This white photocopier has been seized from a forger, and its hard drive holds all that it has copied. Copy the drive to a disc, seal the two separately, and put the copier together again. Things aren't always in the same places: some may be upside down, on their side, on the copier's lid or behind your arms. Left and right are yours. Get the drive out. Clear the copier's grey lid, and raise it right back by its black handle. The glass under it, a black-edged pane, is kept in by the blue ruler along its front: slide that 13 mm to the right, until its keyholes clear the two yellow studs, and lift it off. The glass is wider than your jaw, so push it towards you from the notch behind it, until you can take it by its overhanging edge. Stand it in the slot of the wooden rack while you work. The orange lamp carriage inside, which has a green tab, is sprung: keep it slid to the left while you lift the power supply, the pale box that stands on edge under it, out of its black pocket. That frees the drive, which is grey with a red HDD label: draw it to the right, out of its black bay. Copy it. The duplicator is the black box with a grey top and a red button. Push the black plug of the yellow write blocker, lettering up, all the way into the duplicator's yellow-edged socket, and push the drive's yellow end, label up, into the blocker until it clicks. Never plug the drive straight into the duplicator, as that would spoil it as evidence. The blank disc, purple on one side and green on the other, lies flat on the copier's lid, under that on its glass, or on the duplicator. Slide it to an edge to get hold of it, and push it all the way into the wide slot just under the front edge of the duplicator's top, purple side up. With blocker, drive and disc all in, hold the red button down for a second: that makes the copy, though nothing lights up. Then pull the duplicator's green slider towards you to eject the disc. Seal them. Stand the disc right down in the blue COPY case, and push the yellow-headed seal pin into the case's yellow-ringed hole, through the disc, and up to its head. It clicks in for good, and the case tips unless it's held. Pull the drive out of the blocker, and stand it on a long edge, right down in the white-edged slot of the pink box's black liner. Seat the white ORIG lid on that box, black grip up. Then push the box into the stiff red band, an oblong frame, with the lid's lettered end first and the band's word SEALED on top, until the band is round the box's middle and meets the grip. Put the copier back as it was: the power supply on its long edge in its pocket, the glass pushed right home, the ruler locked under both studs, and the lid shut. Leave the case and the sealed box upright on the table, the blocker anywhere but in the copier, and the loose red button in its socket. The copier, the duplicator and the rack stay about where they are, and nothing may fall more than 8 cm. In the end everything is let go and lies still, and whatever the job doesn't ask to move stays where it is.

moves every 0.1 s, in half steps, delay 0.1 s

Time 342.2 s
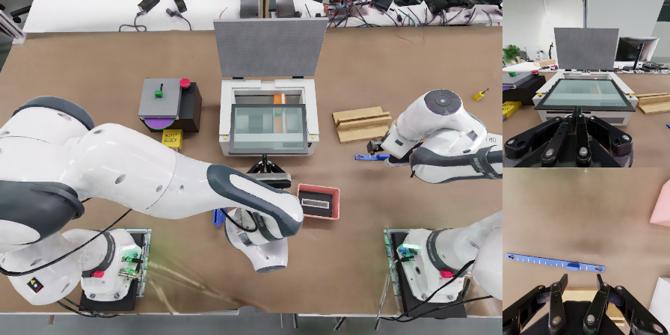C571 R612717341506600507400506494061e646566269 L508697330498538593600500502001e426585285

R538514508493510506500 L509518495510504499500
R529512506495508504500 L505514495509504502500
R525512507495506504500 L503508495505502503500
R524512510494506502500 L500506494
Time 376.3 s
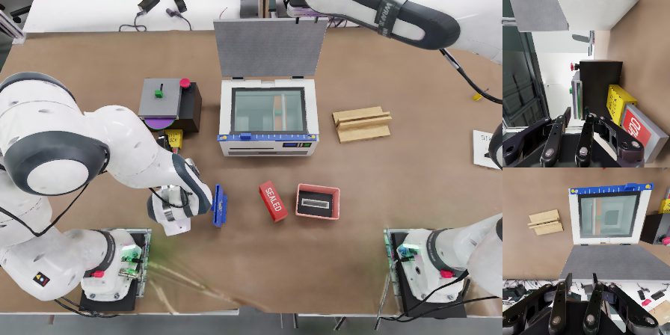C571 R536637409505596526400504503044e609584299 L417709358476500597499600500031e420590300

R538490545497492505500
R527498542496492507500
R517504537496492507500
R509508533496492509500
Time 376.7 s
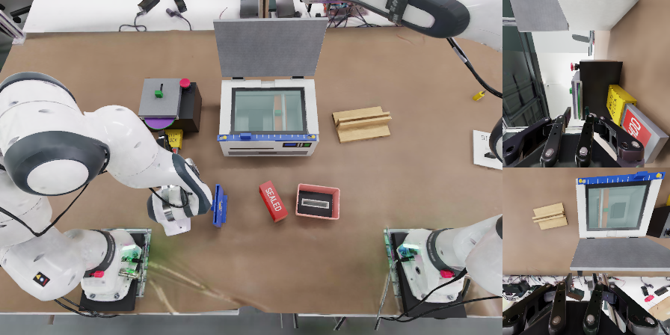C571 R544635416505596528400505503044e611584301 L417709358476500597499600500031e420590300

R504508528496492509500
R500504521496492509500
R497504518496492509500
R497504518496492509500
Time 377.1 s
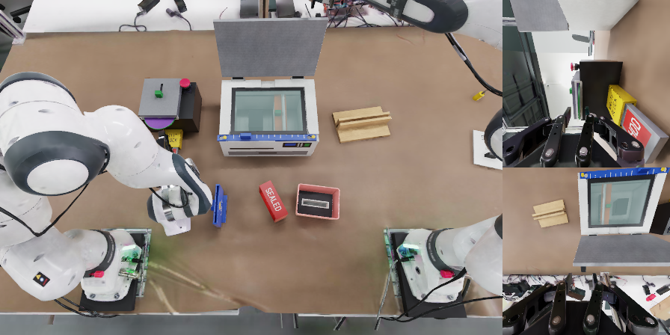C571 R547636420505596527400504504044e611586303 L417709358476500597499600500031e420590300

R497506520496492509500
R498508521496492509500
R497508518496492509500
R494506514498492509500
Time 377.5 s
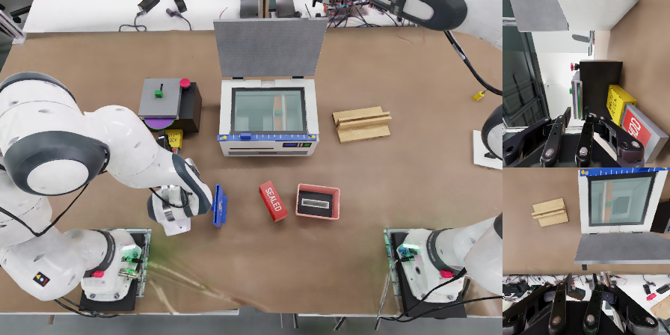C571 R548636422504596527400503504044e612586305 L417709358476500597499600500031e420590300

R492504509498490507500
R491502505498490507500
R490500503496492507500
R490500503496492507500
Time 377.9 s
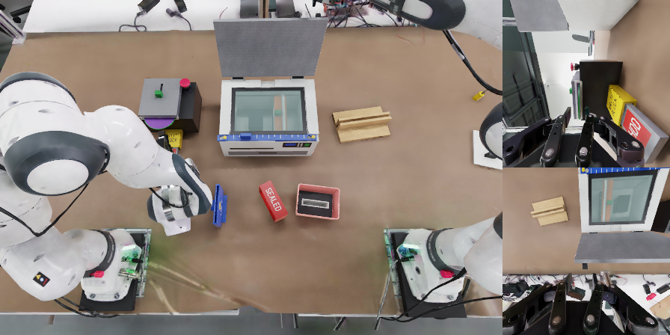C571 R548637423503596527400503503044e612587305 L417709358476500597499600500031e420590300

R493500504498494507500
R497502505499496504500
hold
hold
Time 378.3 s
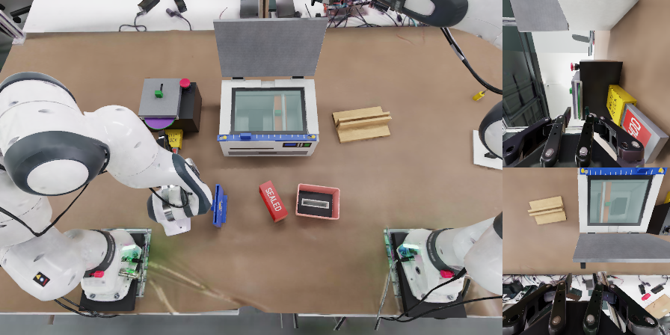C571 R547637423500596526400500500044e612587305 L417709358476500597499600500031e420590300

hold
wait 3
R499518498
R499532498
R499534496
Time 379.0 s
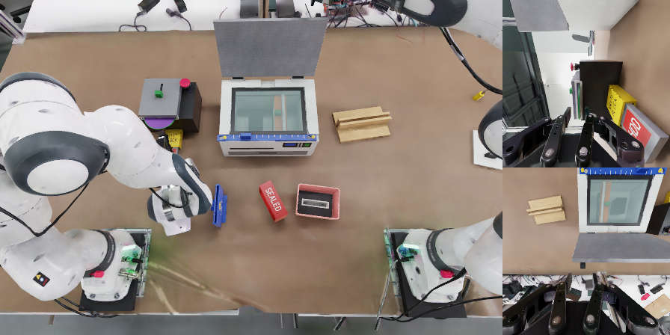C571 R547638424499596526400499500044e612587306 L417709358476500597499600500031e420590300

R501538496
R503536495
R505532495
R505528495
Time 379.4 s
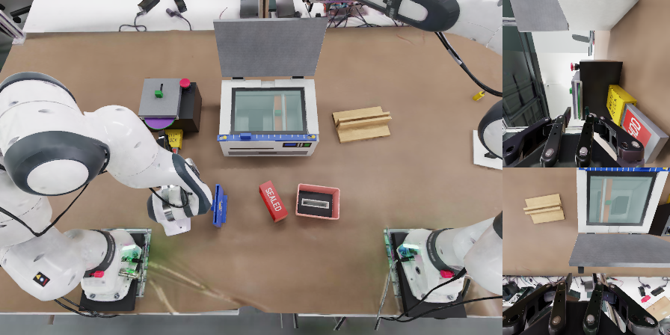C571 R546643424499597526400499499044e612587306 L417709358476500597499600500031e420590300

R507520494
R506518492
R506518492
R506520492
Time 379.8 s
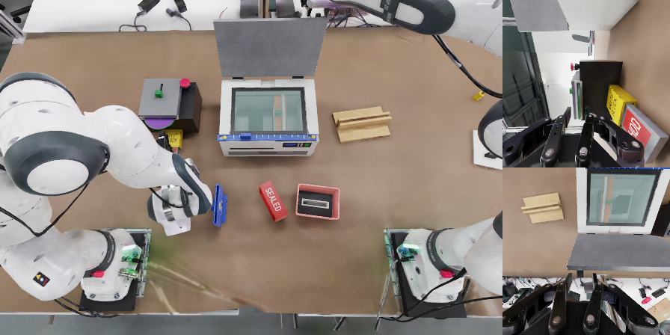C571 R546646424499597526400499499044e612587306 L417709358476500597499600500031e420590300

R506520492
R506514492
R506508492
R506502492
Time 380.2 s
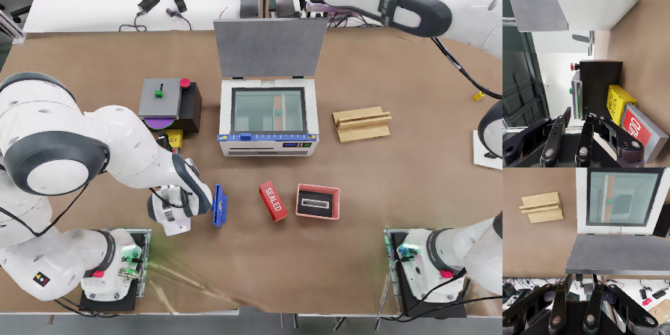C571 R546649424499597526400499498044e612587306 L417709358476500597499600500031e420590300

R506500492
R506500492
R506500492
R506498492
